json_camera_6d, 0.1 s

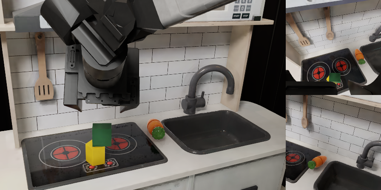R -75 24 557, -15 20 97, 99 3 14, 68. Camera 358, 4 -93 -37
{"arm": {"position": [-0.075, 0.024, 0.557], "rotation": [0.002, -0.980, 0.201, 0.989, 0.031, 0.142], "gripper": 0.068}}

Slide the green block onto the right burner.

{"arm": {"position": [-0.071, 0.046, 0.561], "rotation": [-0.032, -0.974, 0.222, 0.993, -0.006, 0.118], "gripper": 0.068}}
